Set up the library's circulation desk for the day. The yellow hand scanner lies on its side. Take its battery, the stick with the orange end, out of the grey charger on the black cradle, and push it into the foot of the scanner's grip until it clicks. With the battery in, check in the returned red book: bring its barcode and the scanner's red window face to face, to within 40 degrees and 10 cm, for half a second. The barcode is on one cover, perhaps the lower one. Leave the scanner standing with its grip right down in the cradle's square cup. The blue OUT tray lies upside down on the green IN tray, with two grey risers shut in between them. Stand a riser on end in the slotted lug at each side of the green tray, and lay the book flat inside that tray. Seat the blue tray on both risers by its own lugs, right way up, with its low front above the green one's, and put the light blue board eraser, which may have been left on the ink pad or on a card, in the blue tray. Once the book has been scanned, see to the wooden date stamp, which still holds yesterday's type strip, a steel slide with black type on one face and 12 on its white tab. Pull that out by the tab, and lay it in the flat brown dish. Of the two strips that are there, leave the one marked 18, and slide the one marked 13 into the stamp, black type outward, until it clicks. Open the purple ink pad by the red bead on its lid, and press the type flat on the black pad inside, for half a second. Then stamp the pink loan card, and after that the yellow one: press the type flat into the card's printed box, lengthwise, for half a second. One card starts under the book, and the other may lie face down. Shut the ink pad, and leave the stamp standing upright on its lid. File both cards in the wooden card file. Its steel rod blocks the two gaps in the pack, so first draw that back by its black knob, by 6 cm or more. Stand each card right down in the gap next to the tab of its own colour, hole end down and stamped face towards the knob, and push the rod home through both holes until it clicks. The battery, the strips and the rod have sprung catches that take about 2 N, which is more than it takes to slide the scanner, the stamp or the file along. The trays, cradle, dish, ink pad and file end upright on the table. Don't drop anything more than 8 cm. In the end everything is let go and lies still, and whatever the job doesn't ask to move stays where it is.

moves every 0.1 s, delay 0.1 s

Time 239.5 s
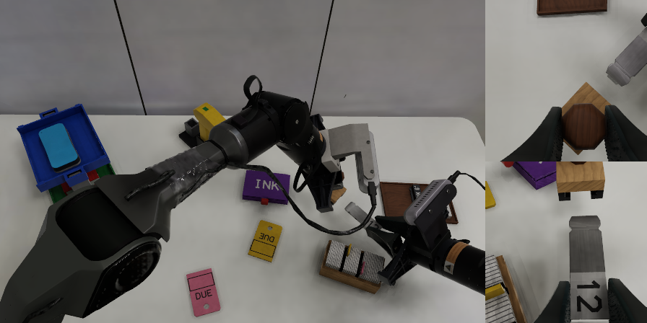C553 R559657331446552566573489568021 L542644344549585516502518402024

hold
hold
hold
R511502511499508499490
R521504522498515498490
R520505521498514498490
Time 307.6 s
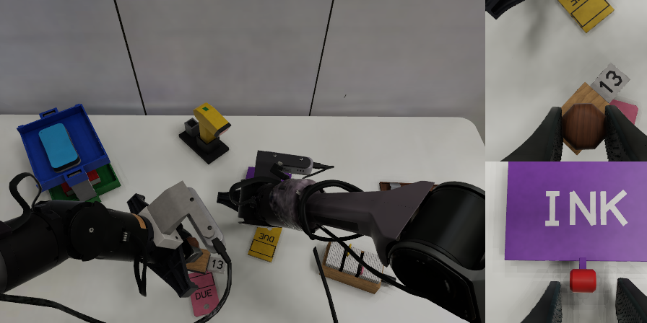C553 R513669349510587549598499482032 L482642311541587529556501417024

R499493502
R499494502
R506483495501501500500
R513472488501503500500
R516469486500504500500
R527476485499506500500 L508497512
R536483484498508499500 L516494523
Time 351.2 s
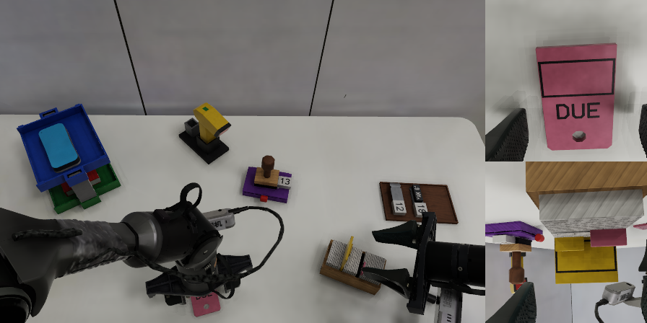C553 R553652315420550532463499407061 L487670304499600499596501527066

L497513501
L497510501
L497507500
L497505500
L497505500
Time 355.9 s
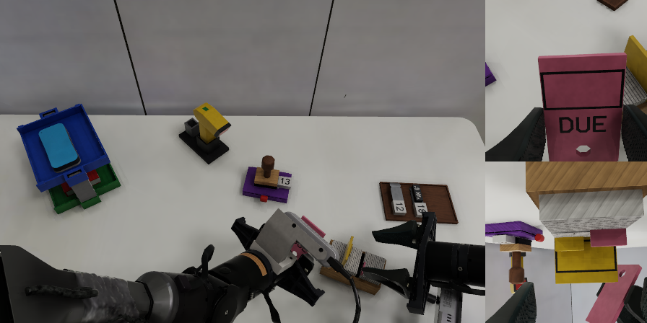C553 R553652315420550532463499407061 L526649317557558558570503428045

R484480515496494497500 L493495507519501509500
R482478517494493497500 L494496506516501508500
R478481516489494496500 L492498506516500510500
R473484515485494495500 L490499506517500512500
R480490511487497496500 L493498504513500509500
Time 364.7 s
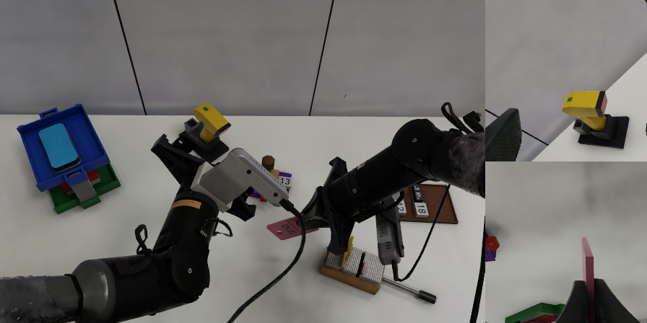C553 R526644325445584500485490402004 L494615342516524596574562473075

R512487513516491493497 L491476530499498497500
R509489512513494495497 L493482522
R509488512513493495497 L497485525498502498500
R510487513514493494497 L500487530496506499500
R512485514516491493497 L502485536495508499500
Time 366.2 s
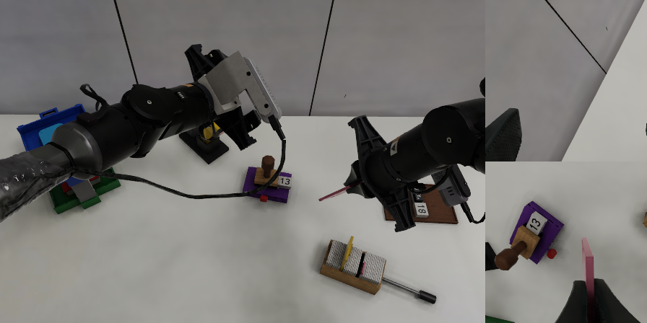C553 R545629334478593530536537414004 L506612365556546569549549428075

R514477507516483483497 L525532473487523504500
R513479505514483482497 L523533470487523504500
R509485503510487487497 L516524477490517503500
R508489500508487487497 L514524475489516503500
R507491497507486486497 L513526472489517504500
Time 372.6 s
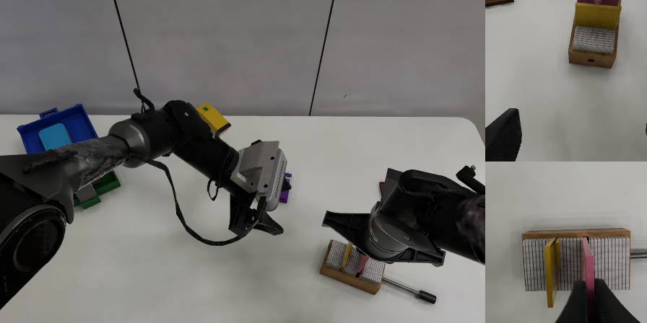C553 R552646316512596524592499461004 L517643329568572486480500402075

hold
R499498500
R498498501
R498499501
R498498501
R499498501
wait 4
R499501501
R499503501
R499505501
R500507500
R500509500
R501511499
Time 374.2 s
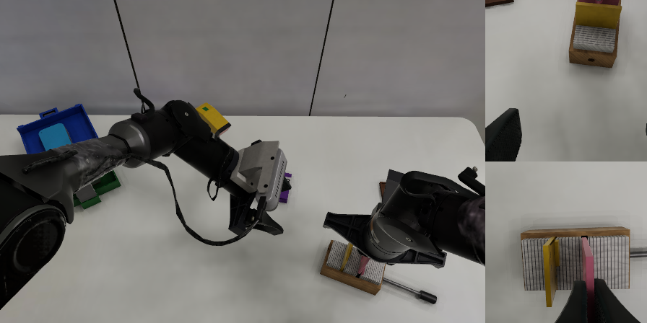C553 R553647315511596524592499461004 L517643329568572486480500402075

R501512500
R501513500
R501513501
R501514501
R501512501
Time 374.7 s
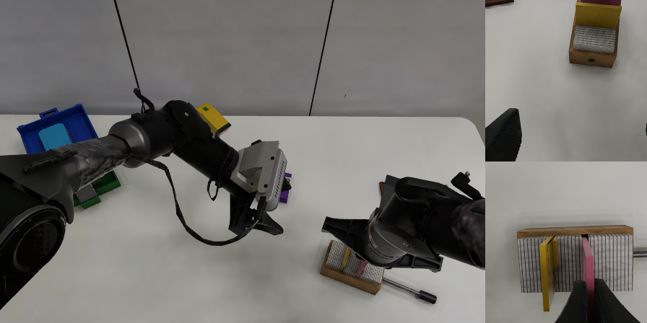C553 R552650315511597524592499461004 L517643329568572486480500402075

R502512501
R501513501
R501513501
R502513501
R502513501
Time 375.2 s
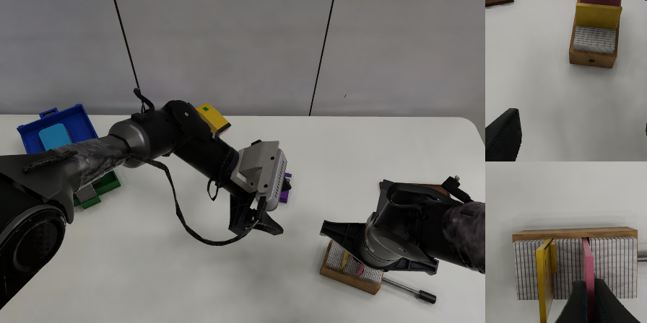C553 R552653315511597524592499461004 L517643329568572486480500402075

R502512501
R502513501
R502513500
R502513500
R502510500
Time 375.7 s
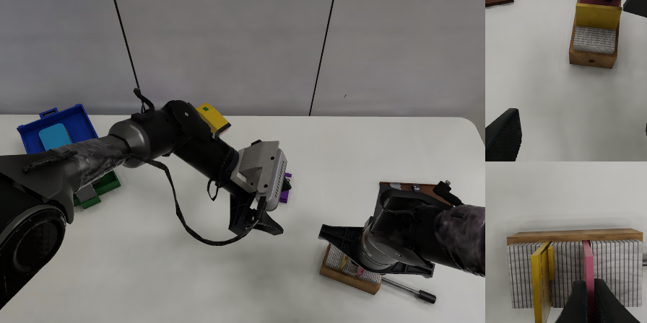C553 R552656315511597524592499461004 L517643329568572486480500402075

R502507500
R502506500
R502506500
R502505500
R502505500
R502505500
R500500500
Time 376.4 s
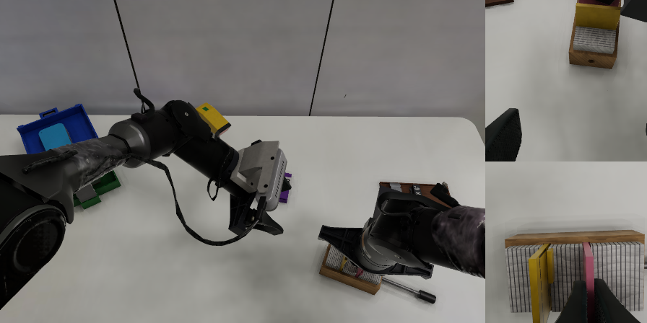C553 R552657315511596524592499461004 L517643329568572486480500402075

R500500500500500500497
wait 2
R500501500500500500519
R500501500500500500519
R501500500500500500513
hold
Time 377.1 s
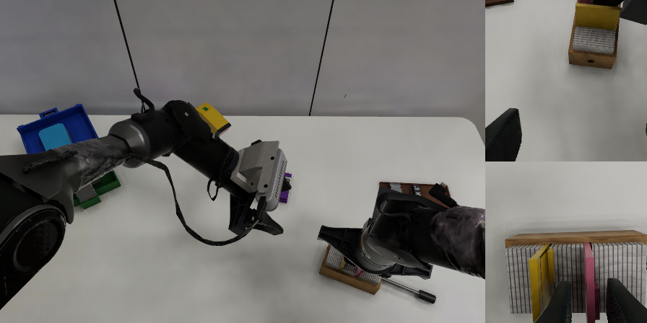C553 R552657315511596524592500461021 L517643329568572486480500402075

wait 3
R500484497500498500500
R499470494500496500500
R498469494499496500500
R502474499499491500500 L512509497500503500500
R506480504498486501500 L524518493500506500500
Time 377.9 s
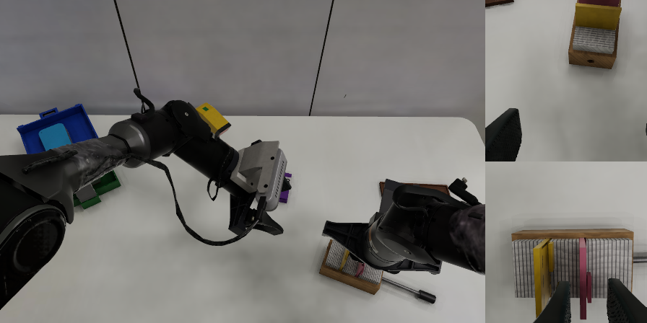C553 R553651315510596525593500464021 L517643329568572486480500402075

R506484506499485501500 L525519492500506500500
R508487507499484501500 L527521489501507500500
R509488507499482500500 L529521490502506499500
R507490507500484500500 L526518493502505499500
R508491506500483500511 L527520490501505499500
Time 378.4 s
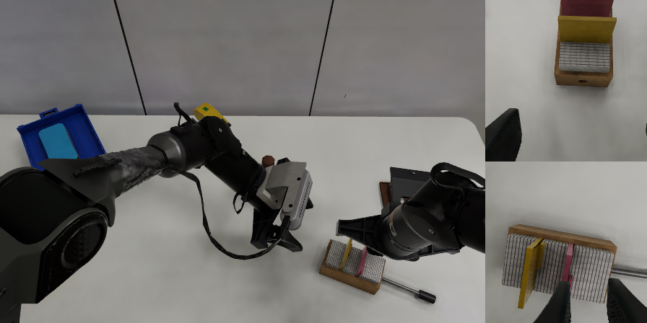C553 R557647317505597524599498484021 L527652324566572478470498405075

R510492506500481500511 L529521488501506498500
R509493505500483500505 L525518490501505498500
R510495503500481500500 L516510494501503498500
R512497503500479500500 L508503500
R516499501500476500500 L504498504
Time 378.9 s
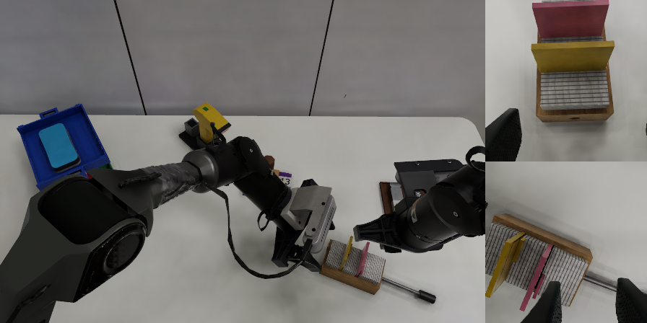C553 R563646318502597522600496508032 L535660319564572472462498408075

R516501500500474500500 L503498504
R516503499501474500500 L502498504
R516503498502474500500 L502498504
R516504497503474499500 L502499503
R516504497504474499500 L501499502
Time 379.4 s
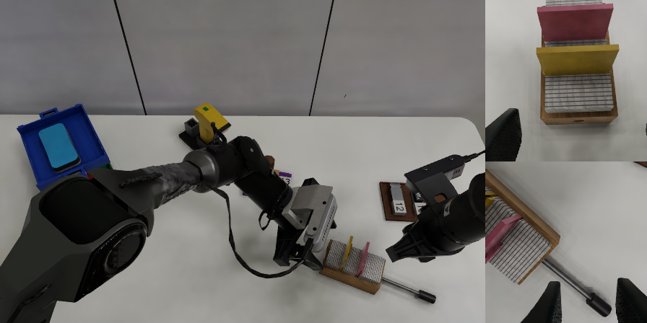C553 R571648316496598519591496541032 L536660320564572473462499407075

R516506496504474500500
R515507495504474500500
R515510492503474500500
R514512490503474500500
R513515486502475501500
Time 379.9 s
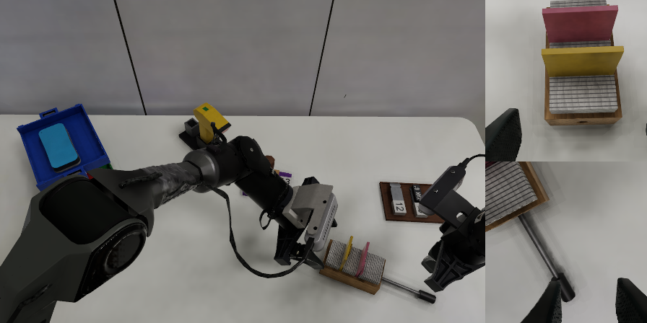C553 R579652312490598518571495571032 L536660320565571474463500407075

R510516485502478501500
R507514488501483501500
R503513490500487502500
R502511492500490502500
R500510492500492502500
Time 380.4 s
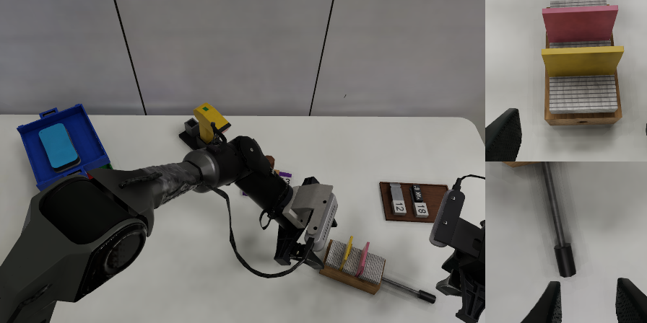C553 R583657306484598514550495587032 L536660320565571474463500407075

R500508493500493502500
R500507495500495502500
R500507496499495502500
R499507496499496502500
R499506495500496502500
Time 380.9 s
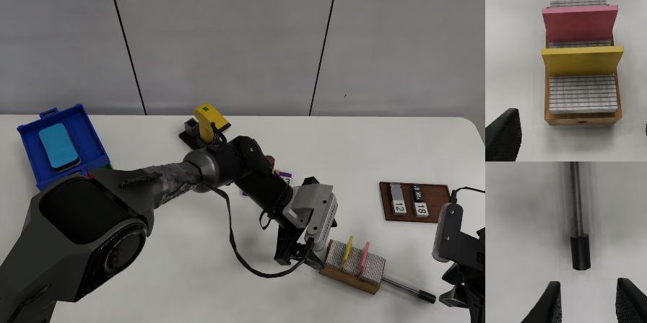C553 R584661302481598511541497591032 L536660320565571474463500407075

R499505496500497502500
R499503499
R498502501
R498501502
R498501502
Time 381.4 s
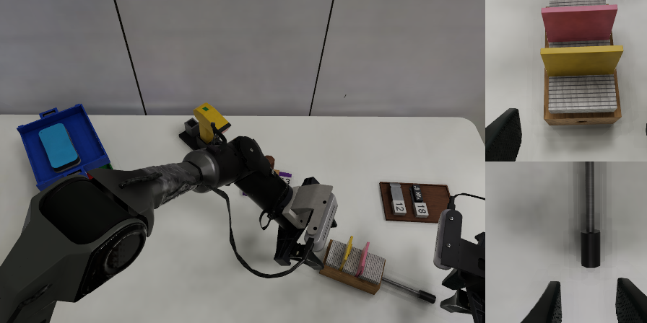C553 R584662301480597510538498593032 L536660320565571474463499407075

R498501502
R498500501
hold
hold
hold
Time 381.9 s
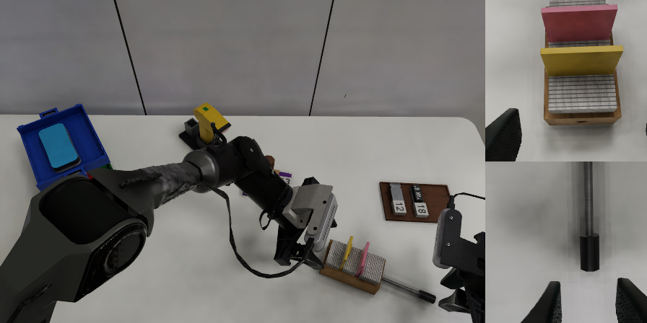C553 R584662301479597511538498592032 L536660320565571474463499407075

R497508503 L505505499
R495514505500499501500 L509510497
R494517506 L511512496
R495512504 L510510495
R496510503 L510508496
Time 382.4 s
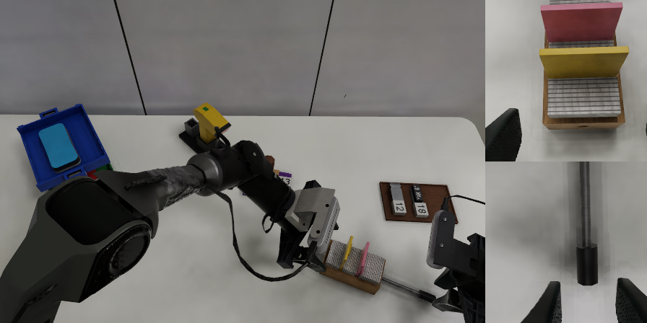C553 R583666303478597511539499592032 L538662320565572474464499407075

R497510502 L510507497
R497510501 L509507497
R496509501 L509507497
R497509501 L509507497
R497509501 L509507497
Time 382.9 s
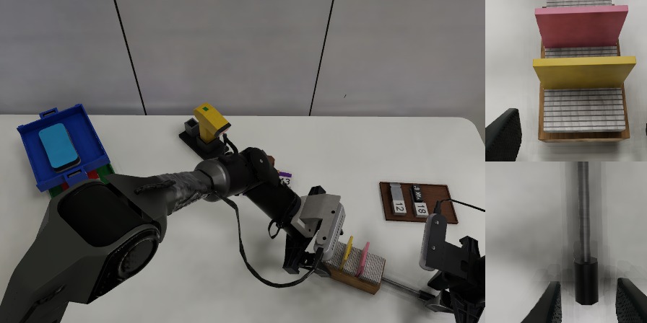C553 R582670303478597511539499592032 L540664319565572474464499407075

R497508501 L508506497
R497505501 L506505498
R498502500 L505503499
L504502499
R498500499 L504501499
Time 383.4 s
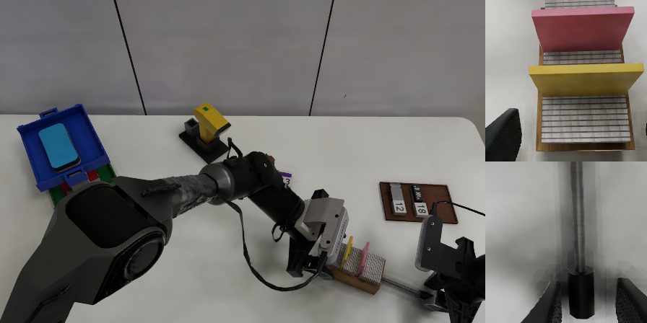C553 R581672304479597512539498592032 L541666318565572474464499407075

R498500499500499501468 L504501499500500500460
R498500499500499501468 L504501499500500500460
R499500499500499501483 L503501499500500500460
R499500499500500501487 L502501499500500500460
R499500499500500500487 L501501499500500500460
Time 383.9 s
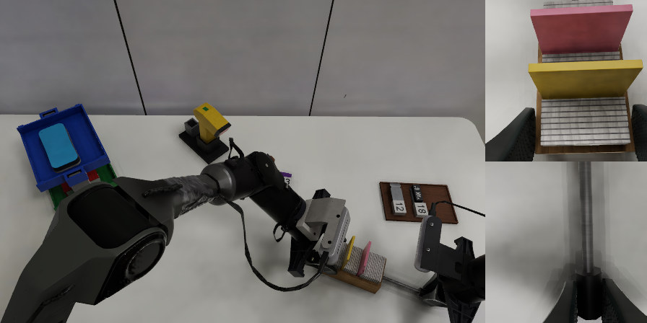C553 R581672304478597512538497593014 L542666318565571474463500407056

R499500499500500500487 L501501499500500500460
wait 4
R499498499498500497490
R498495498497500494490
R496494500497501494490
R495495502498499494490
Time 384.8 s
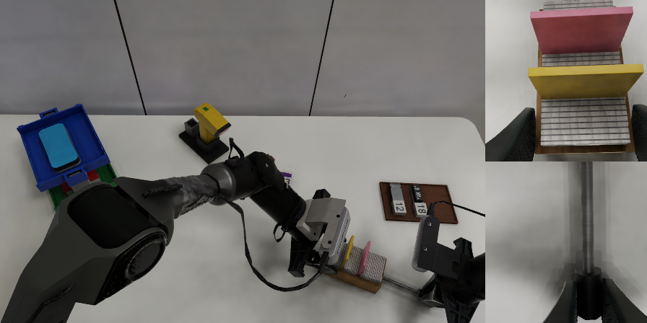C553 R580672303481598510540498592014 L542666318565571474463500407056

R496497502499498496490
R495498503
R493499504
R493499504
R493499505
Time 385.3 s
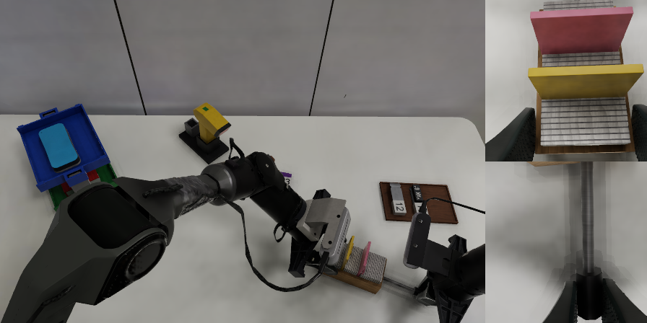C553 R578671304485598509541498591014 L542666318565571474463500407056

R493499505
R493499505 L499500501
R493500505 L498500501
R493500506 L498500502
R493500506 L498500502
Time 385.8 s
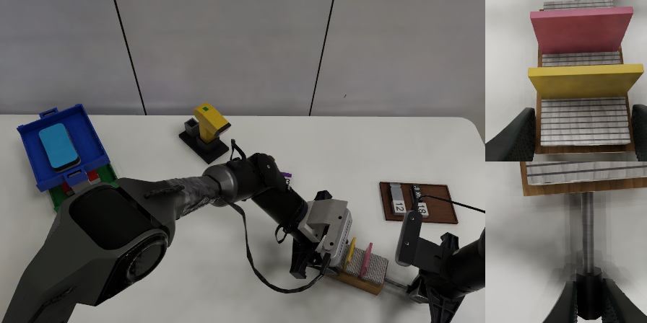C553 R575671305485598509541498591014 L543666318565571474463500407056

R493500506 L498500502
R492500506 L498500502
R493500505 L499500502
R493500505
R493500505
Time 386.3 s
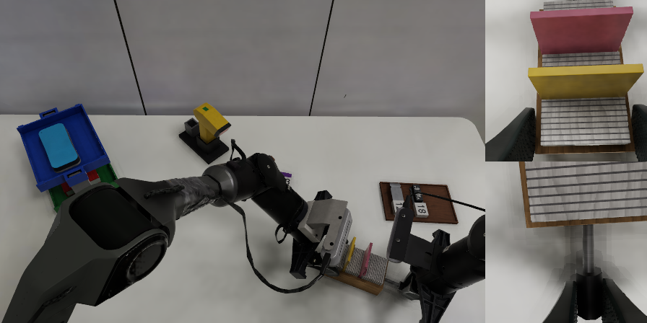C553 R572671306485598509540498591014 L543666318565571474463500407056

R493500505
R492500505
R492500506
R493500505
R493500505
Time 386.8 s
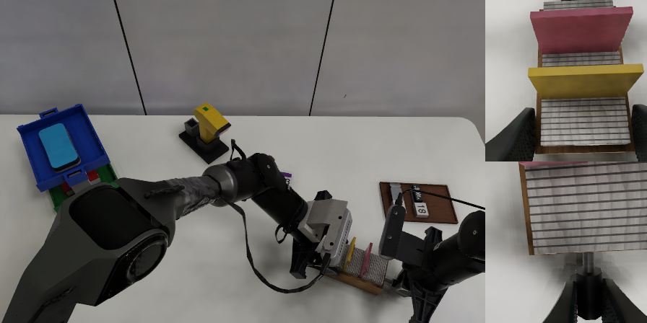C553 R570671308485598509540498592014 L543666318565571474463500407056

R492500505
R492500505
R492500505
R491500505
R491500505
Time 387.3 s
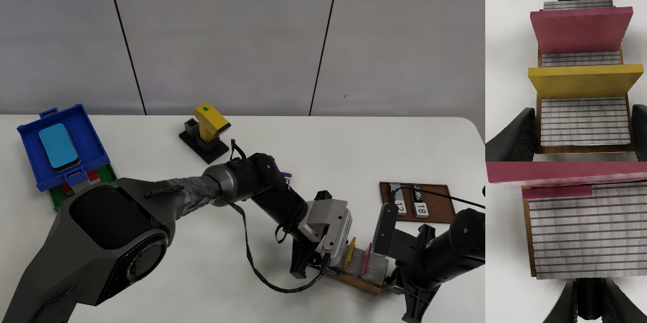C553 R567670309485598509540497592014 L543666318565571474463499407056

R491500505
R491500506
R490500506
R491500505
R493500504 L501500498
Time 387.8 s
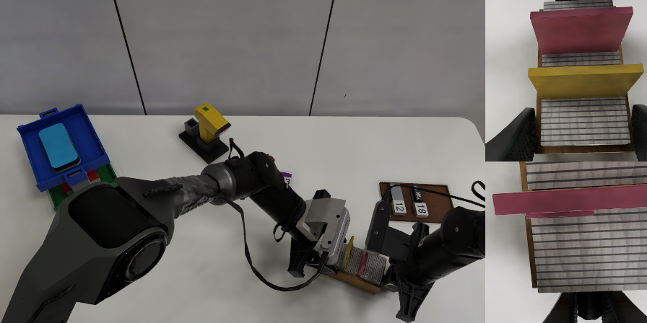C553 R565670310486599509539497592014 L542666318565571473463499407056

R494500504 L502500497
R494500504 L502500498
R493500504 L502500498
R494500504 L501500498
R494500504 L501500498
R493500504 L501500498
R493500504 L501500498
R494500504 L501500498
R494500504 L501500498
R497500502 L500500501
R501500500500500500490 L499500503
L499500502
L499500502
R500500500500500500517 L499500502500499500519
R500500500500500500517 L500500502500499500519
R500500500500500500513 L499500502500499500516
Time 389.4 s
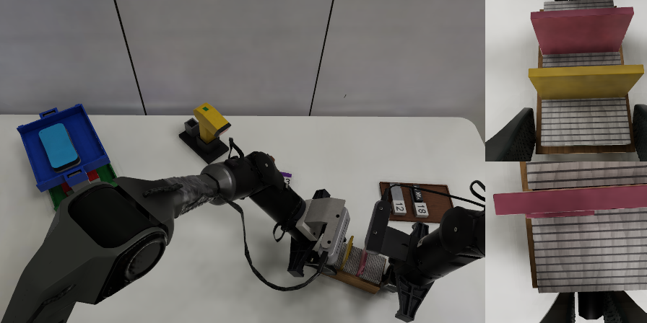C553 R565671310486599509539497592022 L542666319565572475464500407065

L497499500
L497498500
L497498499
L497499500
R504480501500502500500 L482484508499499501500
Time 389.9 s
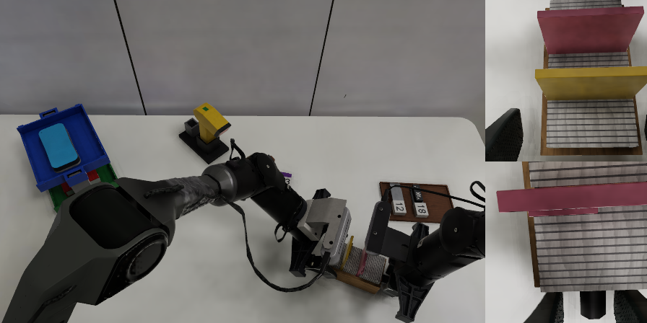C553 R565671309486599509539497592029 L542667319565572475464500407073

R508460500501505501500 L466470515499497501500
R510458503502510501500 L458466521499493503500
R512466506503513501500 L458470523500489505500
R512475508504515501500 L461477521499487507500
R509483507503511501500 L475487512499491505500
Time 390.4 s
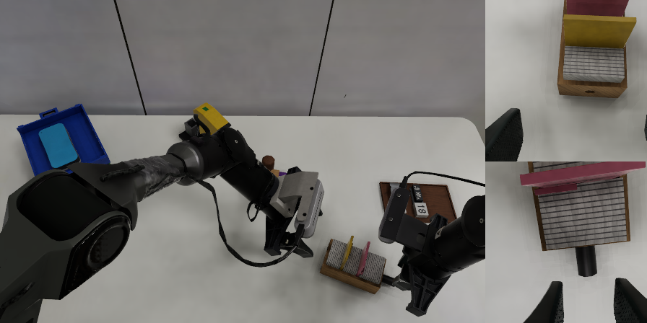C553 R567660309485598511548498588029 L529657325565573479473497404073

R509483507504511501500 L474488511499491505500
R511482507504513501500 L470487512499489505500
R512480509505515501500 L464484514499486506500
R513478509505517502500 L460482516500484506500
R514478508505517502500 L459483516500484507500
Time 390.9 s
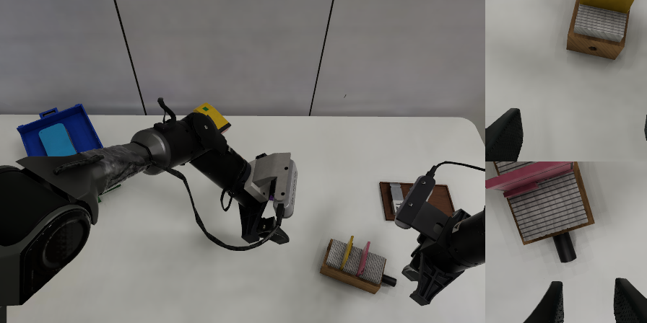C553 R571654311485597517563496577029 L518651329562577486488491401074

R513478507505516502500 L461484515500485506500
R513478506505517502500 L460485513500484506500
R514477506505517502500 L459486511500483506500
R514478506505516502500 L461487510501484506500
R514478505506517502500 L460487509501484506500
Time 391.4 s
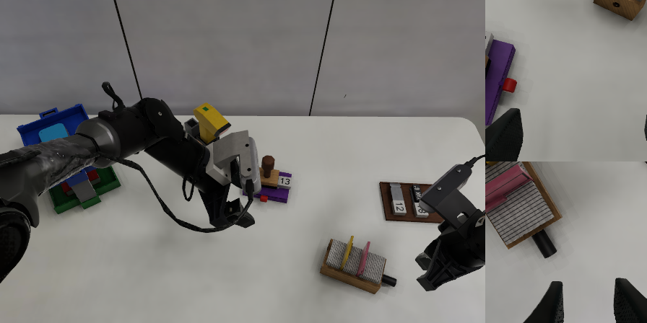C553 R575647313487596525579495561029 L501644333558582497511488401074

R514477504506518502500 L458487507501483506500
R514478504506516502500 L462488506501484505500
R515478503505517503500 L461488504501483505500
R515477502506517503500 L458488503501482505500
R513478502506516503500 L462490503501484505500
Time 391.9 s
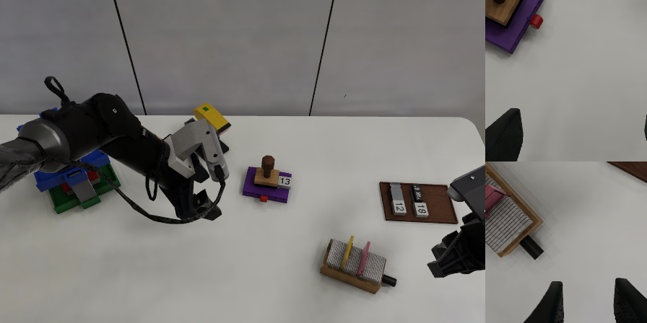C553 R579641313489594532591496542029 L486639333551586507533487406074

R513477501506517503500 L461490501501484505500
R514476500506518503500 L459491500501482505500
R513478500506516503500 L464492499501484504500
R510484501504510501500 L463492498502483504500
R507490502503505500500 L460492496502482505500
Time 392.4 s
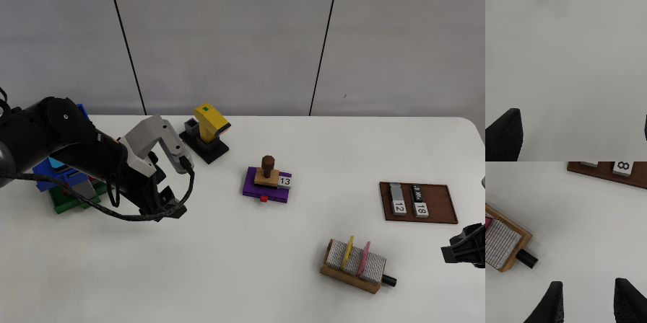C553 R583634312492591540598499521029 L472635331544589516554488417074

R504492503502502499500 L466493496502484504500
R504493503 L464493495502483504500
R504493502 L461494493502482504500
R504493502 L467495494502485504500
R503494502 L466495492503483504500
